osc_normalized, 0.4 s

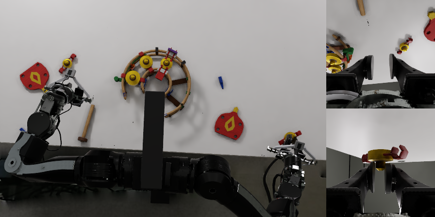R 158 -474 89, 84 -20 -51, 24 97 1, 16. L 274 313 148, 45 -9 -89, 21 98 1, 30. Camera 10 -17 1560, 15 1 -99, 7 -100 0

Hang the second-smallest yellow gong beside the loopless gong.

[-0.012, 0.001, 0.134, 0.000, 0.000, 0.000, 1.00, 0.000, 0.000, 0.000, 0.000, 0.000, 0.000, 0.24]
